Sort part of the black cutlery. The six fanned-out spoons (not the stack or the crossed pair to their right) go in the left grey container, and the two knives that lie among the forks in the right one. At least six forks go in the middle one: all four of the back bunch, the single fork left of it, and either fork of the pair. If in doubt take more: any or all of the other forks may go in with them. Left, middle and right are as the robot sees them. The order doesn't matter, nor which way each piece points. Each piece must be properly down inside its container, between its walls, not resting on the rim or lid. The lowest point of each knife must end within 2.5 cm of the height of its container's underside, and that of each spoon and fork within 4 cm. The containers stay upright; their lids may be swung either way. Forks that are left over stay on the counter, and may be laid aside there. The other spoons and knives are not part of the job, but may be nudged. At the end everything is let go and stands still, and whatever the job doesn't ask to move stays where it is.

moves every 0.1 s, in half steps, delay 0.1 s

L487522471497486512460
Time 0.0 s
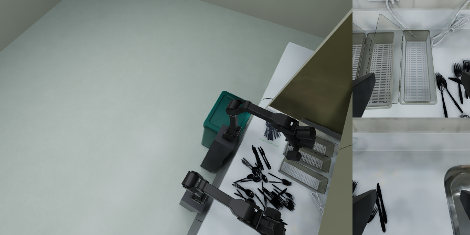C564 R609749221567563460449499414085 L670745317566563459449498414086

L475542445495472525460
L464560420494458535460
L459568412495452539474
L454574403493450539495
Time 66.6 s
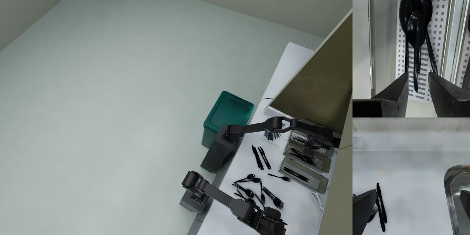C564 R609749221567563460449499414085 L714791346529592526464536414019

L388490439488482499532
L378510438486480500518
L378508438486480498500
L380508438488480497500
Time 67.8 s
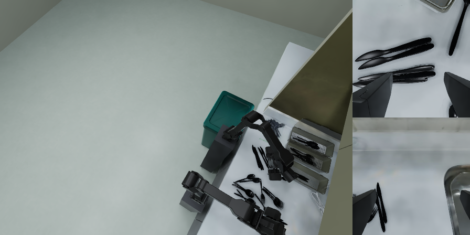C564 R609749221567563460449499414085 L643789311525596514504514401051

L378508438488478497500
L380512442486478500500
L382514440486480500500
L412532454490484499500
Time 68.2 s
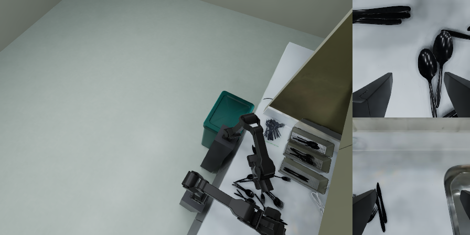C564 R609749221567563460449499414085 L619791300526596510519505402051

L438552467494488499500
L478554484498492500500
L498546496
L508532503
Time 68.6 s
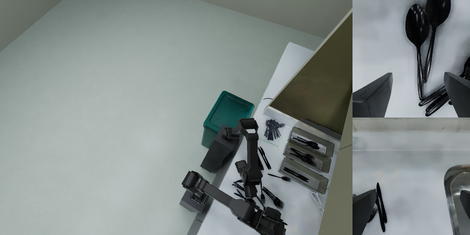C564 R609749221567563460449499414085 L608800294526596508527501404051

L506522501
L502510500
hold
hold
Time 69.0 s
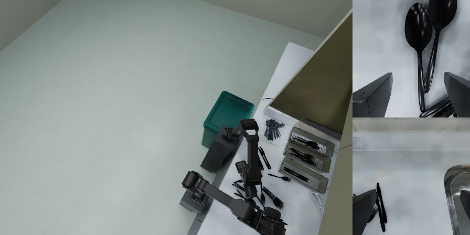C564 R609749221567563460449499414085 L609804295526596508527501404051

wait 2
L506514503
L511530507
L511532505
L506526503
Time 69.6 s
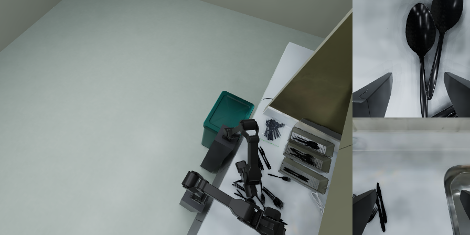C564 R609749221567563460449499414085 L611807295526596508527501404051

L502516502
L500512502
L500508500498500500494
L500506500500502500494
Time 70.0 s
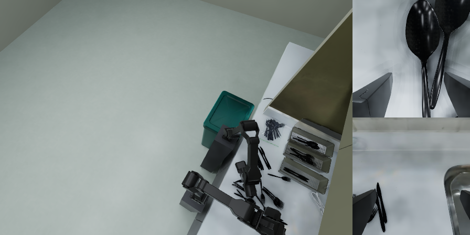C564 R609749221567563460449499414085 L611811296526596508527501404049

L500502500500500500488
L500500498500500500488
L500500500500500500488
L500500500500500500488
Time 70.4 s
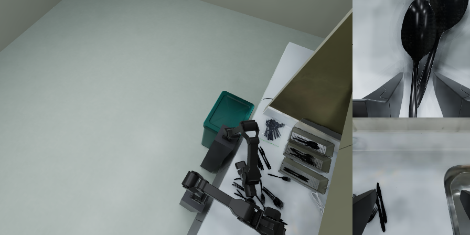C564 R609749221567563460449499414085 L611811296526596507526500403029

L500500500500500500494
L500500500500500500491
L500500500500500500489
L500500500500500500492
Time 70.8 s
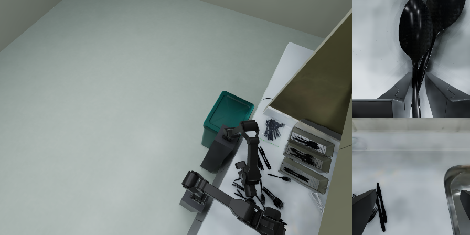C564 R609749221567563460449499414085 L611811296526596507526501403009

L510482503500500500495
L519464506500500500495
L517438504500500500495
L506422503500500500495
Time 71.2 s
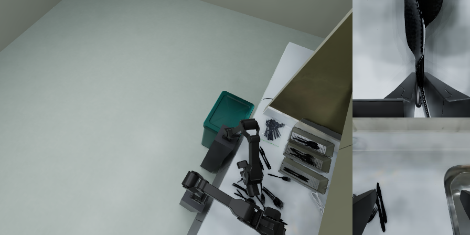C564 R609749221567563460449499414085 L613806296526596507526500404006

L502424500500500500495
L500436500500500500504
L500466500
L500488500
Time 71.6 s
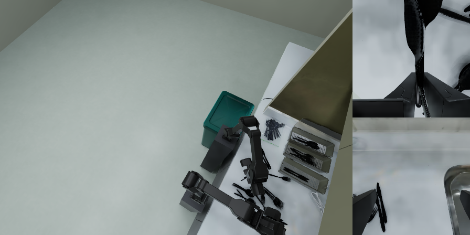C564 R609749221567563460449499414085 L614793296526596508526501404005

hold
hold
L537492520504508500500
L571486540508516501500
L604480558512520501500
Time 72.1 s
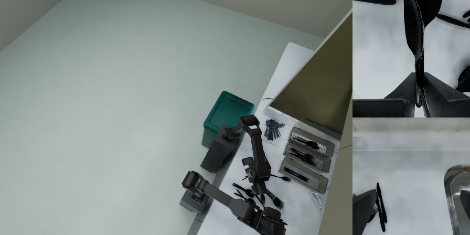C564 R609749221567563460449499414085 L618792298525596508524502403005

L614478563514522500500
L619478566516524500500
L619478566514524502500
L619478566514524502500
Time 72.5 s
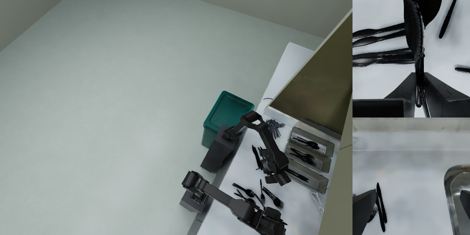C564 R609749221567563460449499414085 L641788310525596514508512401005

L616478565514524502500
L616482565516524500500
L619486566514524500500
L616494565514522500500
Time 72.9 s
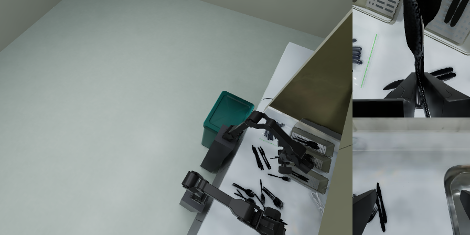C564 R609749221567563460449499414085 L664784322526595518491521403005

L614496563512520501500
L612502561512520501500
L614504561512518501500
L612506563512520503500
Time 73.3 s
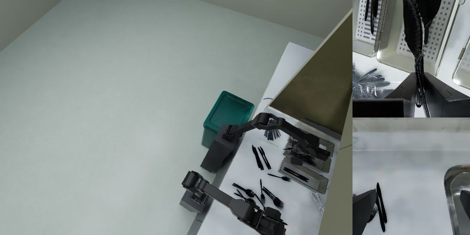C564 R609749221567563460449499414085 L687785334528594522477528407005

L612506563512518501500
L606516560510518501500
L599528557510516501500
L567550542506510501500
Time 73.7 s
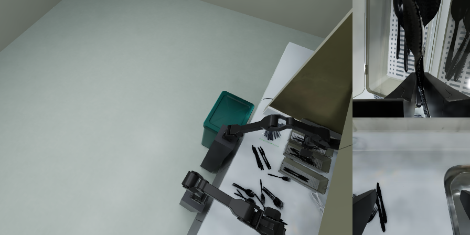C564 R609749221567563460449499414085 L709788346529592525466535413005

L542568529
L522568517
L518558514
L509528509500500500514
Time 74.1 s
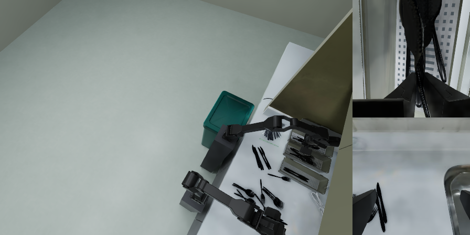C564 R609749221567563460449499414085 L717801352530592525463536414005

L502512502500500500514
L500500500500500500510
hold
hold
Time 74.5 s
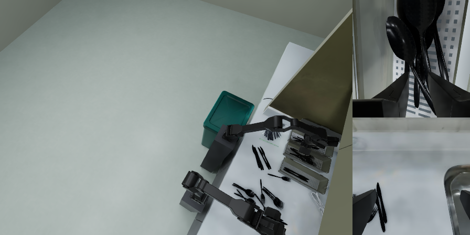C564 R609749221567563460449499414085 L718804352530592525463536414019

hold
hold
hold
hold
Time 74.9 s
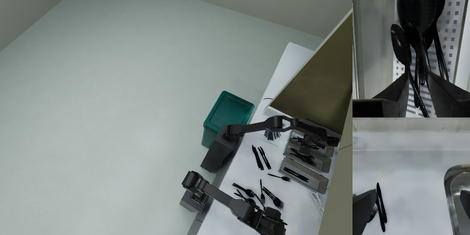C564 R609749221567563460449499414085 L718803352530592525463536414019

hold
hold
L491472491
L480444482
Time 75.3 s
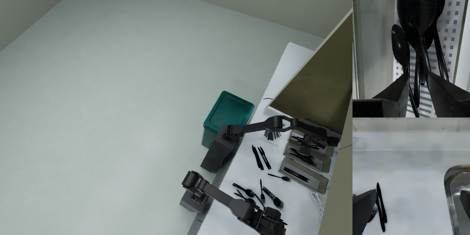C564 R609749221567563460449499414085 L717803352530592525463536414019

L469420474496502497500
L463414474491502495500
L446416472473506491540
L432418468456512485540
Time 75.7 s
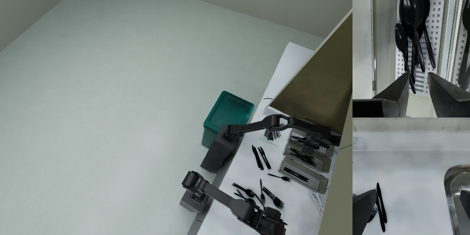C564 R609749221567563460449499414085 L711787347532592520462532413026

L424426469444514483540
L424430471441514481530
L441448479456512485516
L460462483468510488500
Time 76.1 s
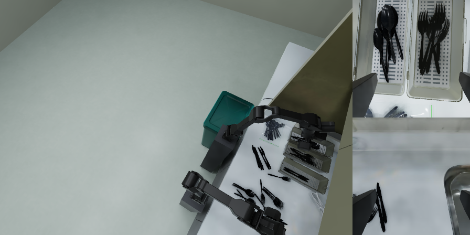C564 R609749221567563460449499414085 L697771342543589483458504409084

L481484492485504496500
L494494499
hold
hold
